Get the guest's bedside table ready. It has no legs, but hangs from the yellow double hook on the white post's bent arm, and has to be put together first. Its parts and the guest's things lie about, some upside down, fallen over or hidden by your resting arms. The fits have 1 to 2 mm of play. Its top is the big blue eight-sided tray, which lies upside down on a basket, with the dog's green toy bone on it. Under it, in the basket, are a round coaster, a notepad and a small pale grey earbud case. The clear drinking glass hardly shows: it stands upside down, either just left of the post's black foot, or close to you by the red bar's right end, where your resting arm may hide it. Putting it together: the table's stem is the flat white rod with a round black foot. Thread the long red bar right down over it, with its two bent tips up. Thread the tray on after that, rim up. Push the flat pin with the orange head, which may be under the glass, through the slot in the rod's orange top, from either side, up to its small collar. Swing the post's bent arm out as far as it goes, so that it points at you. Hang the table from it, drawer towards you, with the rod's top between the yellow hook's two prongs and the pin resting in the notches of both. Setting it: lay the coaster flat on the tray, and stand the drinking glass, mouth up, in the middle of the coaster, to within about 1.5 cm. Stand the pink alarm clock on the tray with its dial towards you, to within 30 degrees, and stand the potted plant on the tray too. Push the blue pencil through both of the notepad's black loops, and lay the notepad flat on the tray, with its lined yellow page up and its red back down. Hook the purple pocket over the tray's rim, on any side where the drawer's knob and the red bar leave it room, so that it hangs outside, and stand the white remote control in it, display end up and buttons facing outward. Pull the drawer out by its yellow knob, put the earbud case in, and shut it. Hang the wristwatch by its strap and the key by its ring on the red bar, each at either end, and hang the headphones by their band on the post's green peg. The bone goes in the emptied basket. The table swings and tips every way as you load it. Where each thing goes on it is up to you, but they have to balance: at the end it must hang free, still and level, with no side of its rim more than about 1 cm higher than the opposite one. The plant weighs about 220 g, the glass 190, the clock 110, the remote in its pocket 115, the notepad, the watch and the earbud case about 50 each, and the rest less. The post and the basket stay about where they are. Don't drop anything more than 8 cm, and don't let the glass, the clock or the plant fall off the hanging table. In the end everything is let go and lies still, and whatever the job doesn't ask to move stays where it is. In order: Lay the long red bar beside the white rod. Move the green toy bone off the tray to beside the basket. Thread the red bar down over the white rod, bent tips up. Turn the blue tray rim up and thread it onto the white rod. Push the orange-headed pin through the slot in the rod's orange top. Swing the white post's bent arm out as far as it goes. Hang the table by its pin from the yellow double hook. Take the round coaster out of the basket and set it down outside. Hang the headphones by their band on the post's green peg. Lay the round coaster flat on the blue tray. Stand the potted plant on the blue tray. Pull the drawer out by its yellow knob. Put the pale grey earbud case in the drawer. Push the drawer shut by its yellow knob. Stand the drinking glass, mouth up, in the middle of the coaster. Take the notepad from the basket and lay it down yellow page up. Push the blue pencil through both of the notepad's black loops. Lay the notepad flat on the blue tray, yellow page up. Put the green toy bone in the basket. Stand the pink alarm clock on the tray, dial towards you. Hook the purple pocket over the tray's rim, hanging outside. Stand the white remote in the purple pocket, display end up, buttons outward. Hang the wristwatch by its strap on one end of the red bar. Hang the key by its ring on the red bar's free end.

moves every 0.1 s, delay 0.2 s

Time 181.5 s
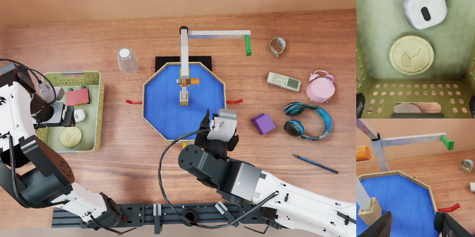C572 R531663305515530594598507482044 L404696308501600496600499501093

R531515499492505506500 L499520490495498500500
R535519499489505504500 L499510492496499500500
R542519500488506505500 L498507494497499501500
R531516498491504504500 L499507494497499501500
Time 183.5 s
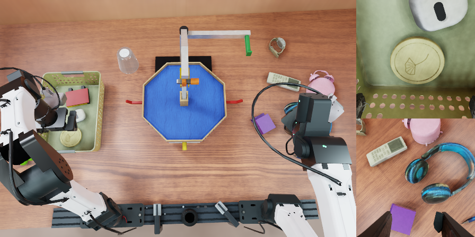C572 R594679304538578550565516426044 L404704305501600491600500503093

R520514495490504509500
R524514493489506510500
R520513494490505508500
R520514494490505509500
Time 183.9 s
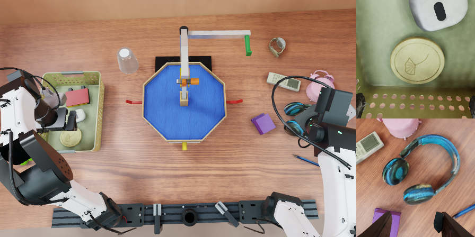C572 R604684301536587535553511416044 L404704305501600491600500503093

R524514494490507509500
R521512495491506508500
R519517495491505508500
R519519496492505508500
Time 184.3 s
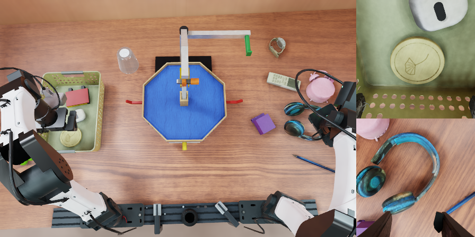C572 R612688299532592522544506410044 L404704305501600491600500503093

R521522495492505508500
R513516496494502506500
R506514500497500504500
R503513503499498502500
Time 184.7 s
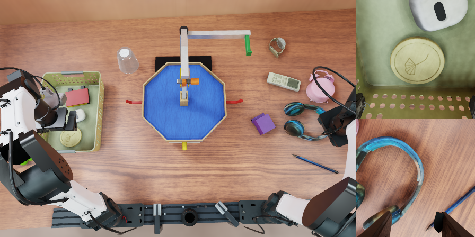C572 R621696297526596509534500406044 L404704305501600491600500503093

R502515503
R500517500499498503500
R498518496498498503500
R496520494497498504500
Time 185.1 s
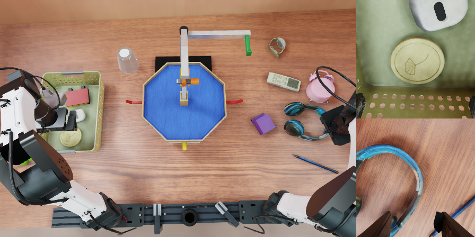C572 R623697299527596510533501406044 L404704305501600492600500503093

R494521493496497504500
R494520494496497504500
R494520493496497504500
R494517493497498504500
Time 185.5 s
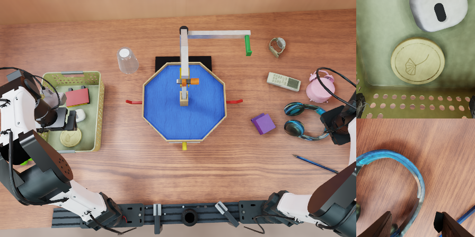C572 R624700300528596511533501406044 L404704305500600492600500503093

R493515492497498504500
R493513493497498504500
R492512493497498504500
R492512493497498504500
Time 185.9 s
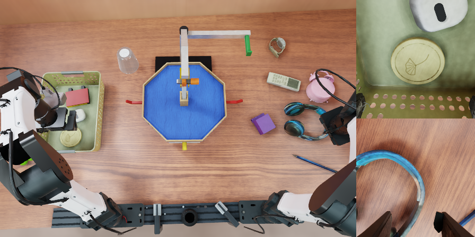C572 R625702300527596510533501406044 L404704305500600492600500503093

R492512493497498504500
R494509494498498503500
R496505497499498502500
R498502499
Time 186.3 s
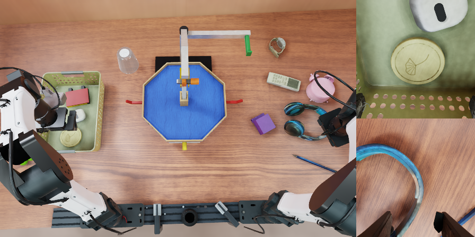C572 R624704299525596509534500406044 L404704305500600492600500503093

hold
hold
hold
L501509499
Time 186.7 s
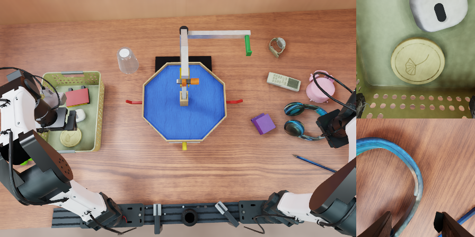C572 R623705298524597509535500406044 L404704305500600492600500503093

L501518499
L502525496
L506528490496500498500
L506525489496500498500
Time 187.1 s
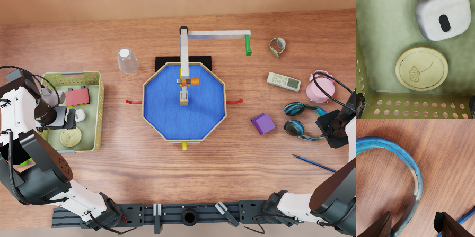C572 R623705298524597509535500406044 L402706307498600495600502503093

L505518490497500498500
L505516490497500498500
L505516491497500498500
L506517491497500498500
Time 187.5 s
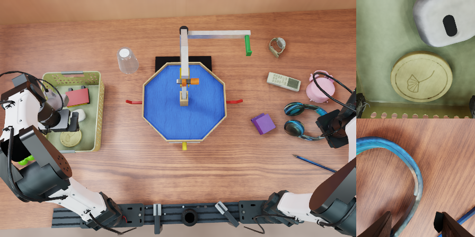C572 R623705298524597509535500406044 L402711307499600494600501504093

L506517491497500498500
L506516490497500498500
L506516490497501498500
L506513490497500498500
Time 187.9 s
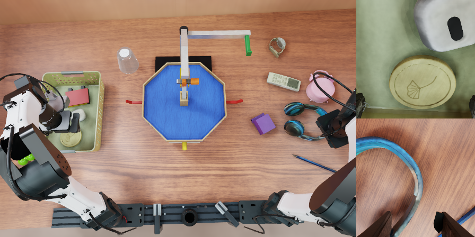C572 R623705298524597509535500406044 L402714307499600494600501504093

L506510491497500498500
L506508491497500499500
L505508492497500499500
L505508492497501499500
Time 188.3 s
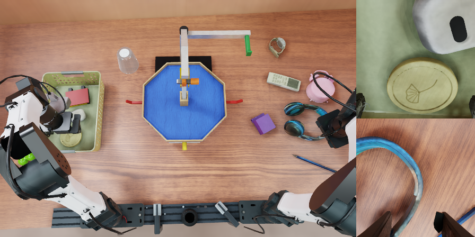C572 R623705298524597509535500406044 L403715306499600494600501504093

L506508492497501499500
L505506493
L503504496
L501501499
hold
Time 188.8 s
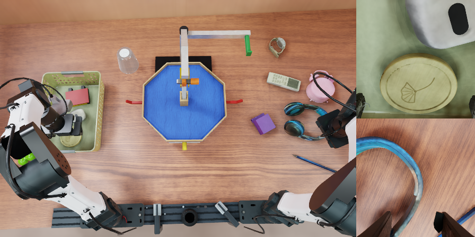C572 R623705298524597509535500406044 L404717304500600492600500504093

hold
R504513500499501500500 L501504500
R507524501 L501506499
R505524498 L501506499
R503524496497501502500 L501506499
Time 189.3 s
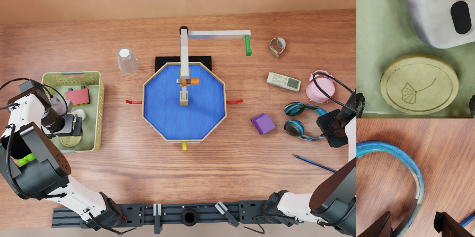C572 R624707299525596511535501406044 L404718304500600492600501504093

R504520499 L500505500
R504521500 L501505499
R501518498 L501504499
R501515498 L501504499
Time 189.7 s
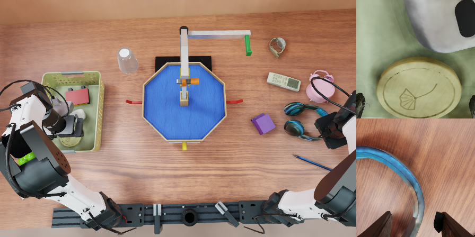C572 R626714299525596509533501406044 L404720304500600491600500504093

R501512499 L501503500
R501512499 L501503500
R501512499 L501503500
R501512499 L501504500
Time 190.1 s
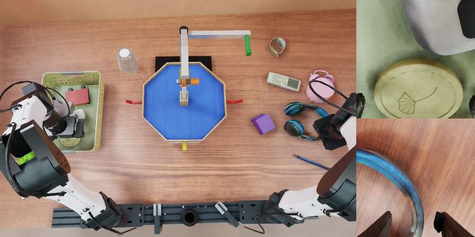C572 R627718299525597509533500406044 L404721304500600491600500504093

R501512500 L501504500
R500510499 L501503500
R499507499
R498504499
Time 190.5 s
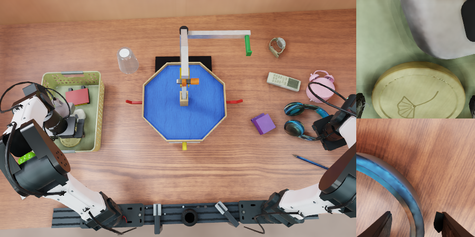C572 R628721299525597509533500406044 L404722304500600491600500504093

R499503500
R499503500
R499503500
hold
hold
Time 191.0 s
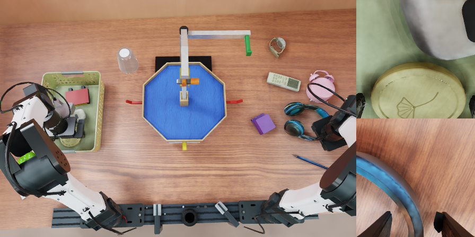C572 R627722299524597508533499406044 L404722304500600491600500504093

hold
hold
R500500500500500500460 L500500500500500499460
R500499501500500500460 L500499500500500499460
R500499500500501500480 L500499500500500500460
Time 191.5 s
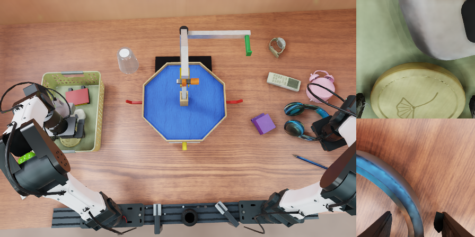C572 R627722299524597508534499406033 L404722304500600491600500504084

R500499500500501499494 L500499500501500500460
R500492500500501499494 L500492500500500500460
R500485500500501499494 L500485500
R500473501 L500471501
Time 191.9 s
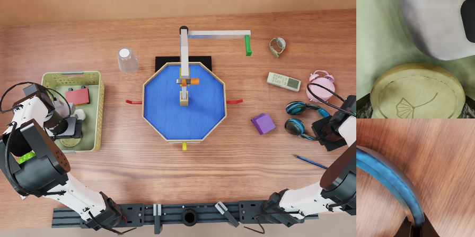C572 R627722299523597508534499406007 L404722304500600491600500504076

R502462504502500498494 L498459504
R496449517508495492494 L501439510506498503490
R490439531514490486494 L505424511508497505490
R481437536516485483494 L523426509509495505490
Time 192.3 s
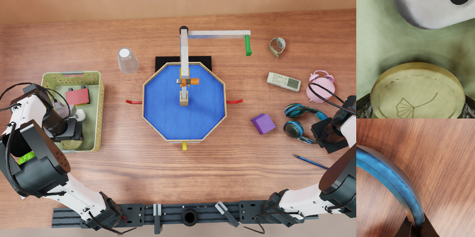C572 R625717296520598504534496406007 L407715300505599484600496504076

R475441534516484483494 L537436506509493505490
R477452526513486485494 L544456501507492504490
R480461519510489487494 L542470501507490503490
R482468515508490488494 L541480497505489501490
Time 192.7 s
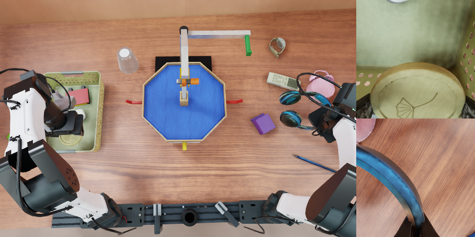C572 R618702306531592522549504413007 L415698300501599486600499504076

R488475511506493491494 L533487493503490499490
R488474511507493490494 L534490492503490499490
R488471513508493489494 L538491491503490499490
R484467515510491489494 L544491490503491499490
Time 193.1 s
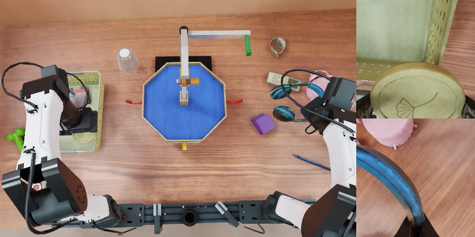C572 R611695311536587532559505420007 L428693299500599489599502510076

R488471511509493491494 L534491492503491499490
R489472511509493490494 L534493491502490499490
R488472511509492490494 L537496489502490499490
R485470513509491489494 L543498487502490498490
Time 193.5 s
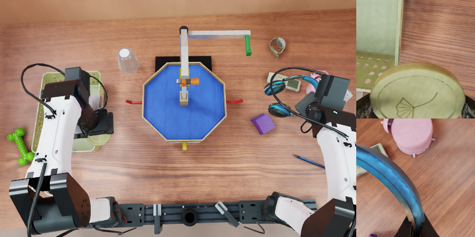C572 R607688316539582542567506426006 L441693297499600490599502515076

R489474509508493491494 L533497490503490498490
R489473509508493490494 L530504490503489498490
R489472510509492490494 L530512490503489499490
R486469512510491489494 L534517487502490498490
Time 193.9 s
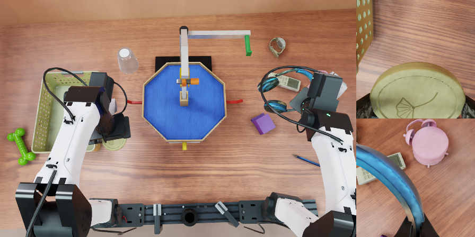C572 R602683320541575551575505433006 L452695294500599490598502519076

R490475508508493491494 L524510490502491498490
R490476507508493491494 L510516492502492498490
R490475508508492490494 L501524494503493498490
R487471510510491489494 L497533490502495499490
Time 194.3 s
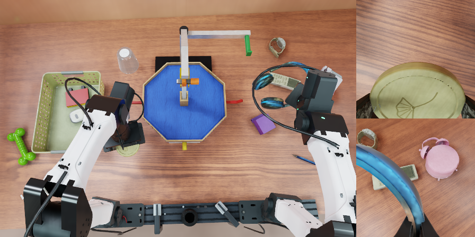C572 R599678324541568560581503441006 L460702291500600490597502525076

R491475506508493491494 L497520491501496499490
R490474507509492490494 L497521493501497499490
R488471510511489488494 L497528498502498499490
R488473509509490490494 L496524496
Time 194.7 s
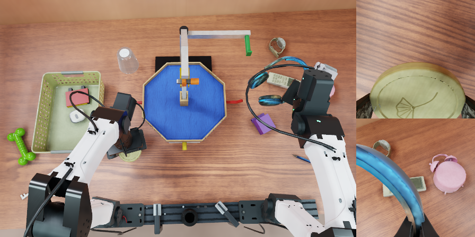C572 R595673328540560569586500450006 L460712288501600491596502527076

R487473508509489488494 L496522494
R485471512511486487494 L498520499
R482469514513483486494 L499514499
R480471513513482485494 L498506497
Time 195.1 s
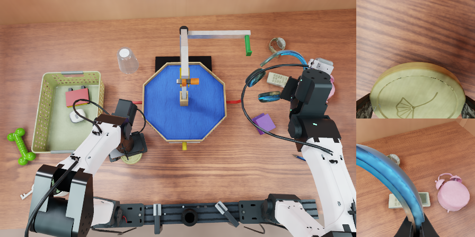C572 R592667333538548579591494460006 L459721288501600493596501527076

R477475513512481485494
R475478512511480485494 L499499501
R474482512511479484494 L499499501
R473487513511479484494 L499499501
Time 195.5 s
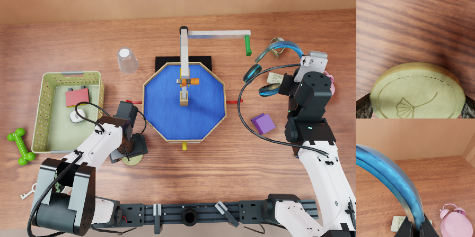C572 R589660338530531590595484473006 L459723287501600491596502527076

R472497513510479484494 L499499501
R472506513509479484494 L499499501
R473512510508480485494 L499499501
R475513508507482487494 L499499501
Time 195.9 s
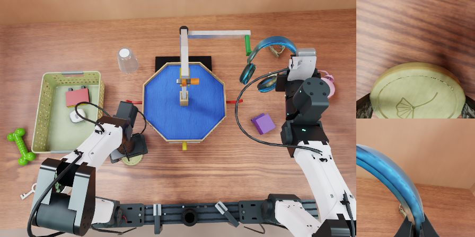C572 R582658344516513598595471489006 L459723287501600491596502527076

R478511506506484489494 L499499501
R485505503504489493494
R488502502504491494494
R490498502505493495494
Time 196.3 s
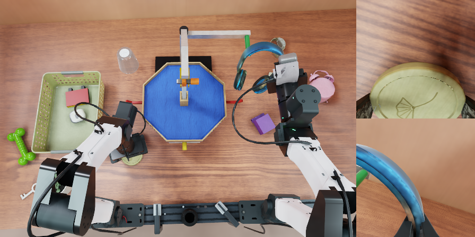C572 R576663346501507600592460502006 L459723287502600491596501528076

R491500502505493495494
R491502502504493496494
R492502502504494496494
R492501502504494496494
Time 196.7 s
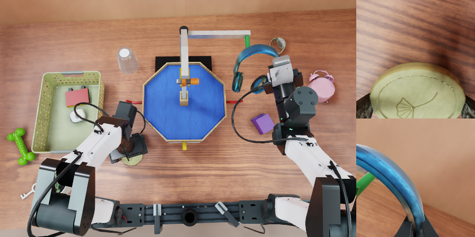C572 R573665348495503600589455506006 L459723287502600491596501528076

R493500501504495497495
R495498500503496498494
R497496499502497499494
R499494499
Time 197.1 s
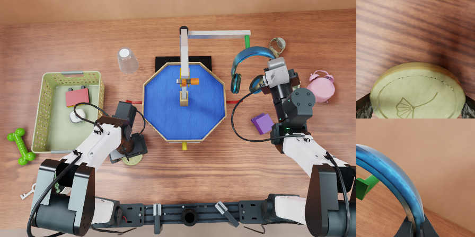C572 R571667349490501599587452509006 L459723287502600491596500528076

R499493499
R499493499
R499493499
R500493499
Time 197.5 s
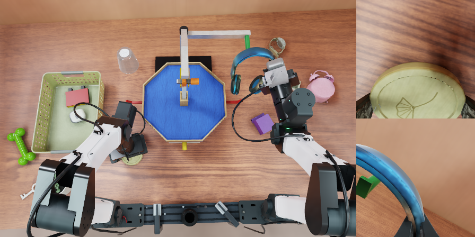C572 R571667349489501599587451510006 L459723287502600491596500528076

R500494499
R500494499
R500495499
R500495499
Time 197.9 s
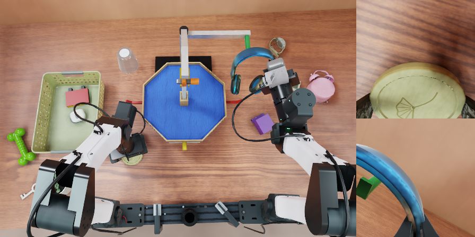C572 R571666348488500599587451510006 L459723287502600491596500528076

R500495499
R500496499
R500496499
hold
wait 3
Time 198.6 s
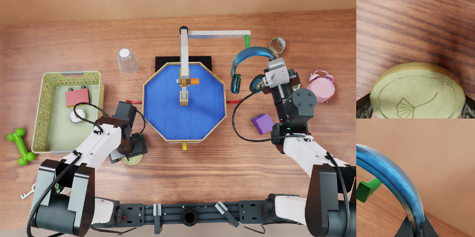C572 R571665348488499599587451510006 L459723287502600491596500528076

hold
L500500500500500500514
L500500501500500500514
L500500501500500500513
hold
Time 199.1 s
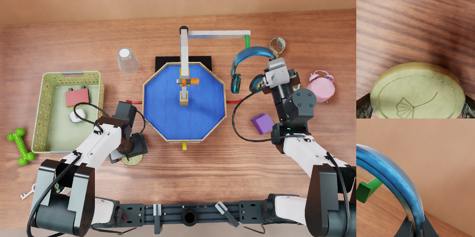C572 R571665348488499599587451510006 L459723287502600491596500528088

hold
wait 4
R498506507 L500489501
R496512514 L500478502
R494517521 L500464506
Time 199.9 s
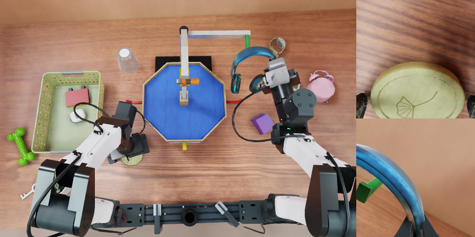C572 R571665348488499599587451510006 L459723287502600491596500528089

R494520526 L500457511504500499500
R494508522 L500467510504500499500
R496501523 L501470509503500499500
R497499524 L501471505
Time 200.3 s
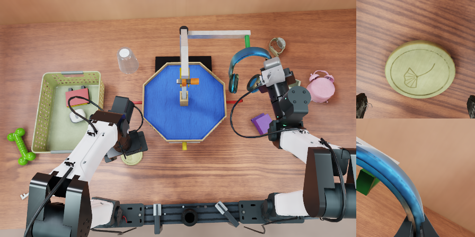C572 R570672353487501599587452512006 L459711287502600491596500529089

R497500523 L501474506
R497502523 L501483506503501499500
R497501523 L501492504
R497500523 L501495502
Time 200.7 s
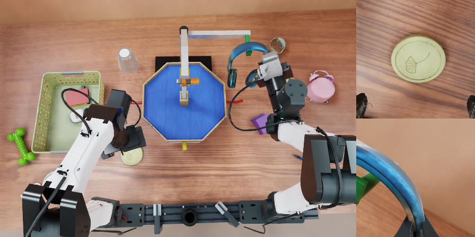C572 R570673358488501599587452511006 L459704288502600491595500530089

R497500517 L501496502
R497502514 L501496502
R497504512 L501496502
R497507513 L501496502
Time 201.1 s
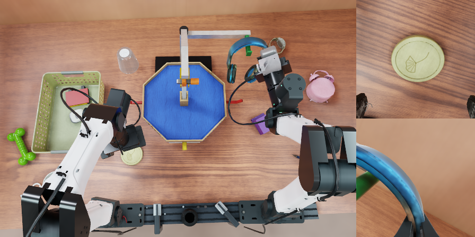C572 R570673362488500599587452511006 L459704288502600491596500529089

R497505511 L501497502
R497505509
R497505508
R497506508
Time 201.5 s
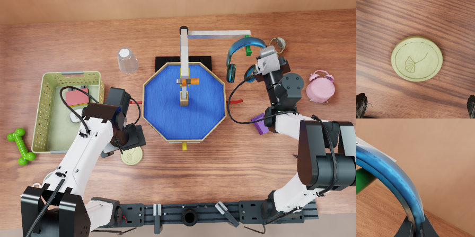C572 R570675363488500599587452511006 L459703289502600492596500529089

R497506507
R497505507
R497504507
R497504507
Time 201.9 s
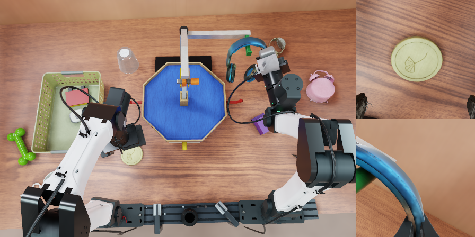C572 R570676364488499599587451510006 L459703289502600492596500529089

R497505507
R497504507
R498504505
R499504503
R500504501
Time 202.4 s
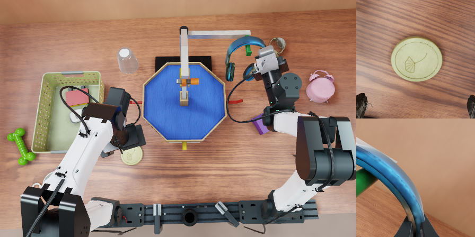C572 R570676365488499599587451510006 L459703289502600492596500529089

R500504501
R501503500
R501503500
R501503500
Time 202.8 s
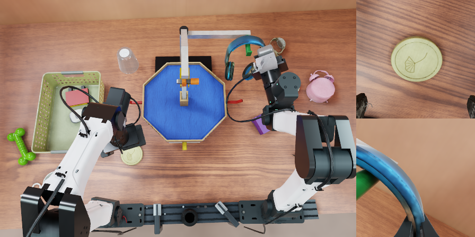C572 R569676366488498599587451510006 L459703289502600492596500529089

R501503500
R501503500
R501503500
R500503500
R500502500
R501502500
R501502499
R500502500
R500502500
R501502500
R500502500
R501502500
R500502499500500500535
R500502499500500500534
R500500499500500500521
R499495499
R499495498
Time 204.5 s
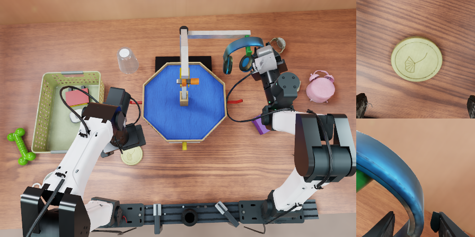C572 R570678366489500599587452510039 L459703289502600492596500529089

R499495498
R499495499
R499495499
R501492485 L491494490499493499500
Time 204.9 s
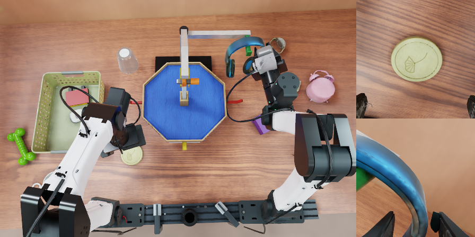C572 R570678366489500599587452510039 L459703289502600492596500529089

R503489471 L483488481498485498500
R503485460 L478484476498481496500
R504481458 L479486474497479496500
R505486468 L486494479497485496500
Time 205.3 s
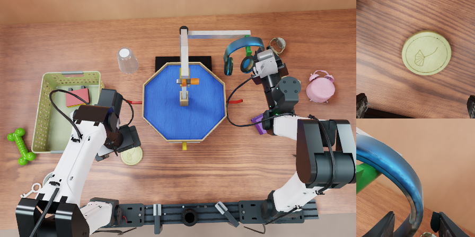C572 R570676359489500599587452510039 L453698285504600492592499540089

R491490474496496503500 L485496479496485496500
R477493476491493506500 L481495476495483495500
R477491480493493507500 L484497479495486496500
R471484479495491509500 L484498484497488496500
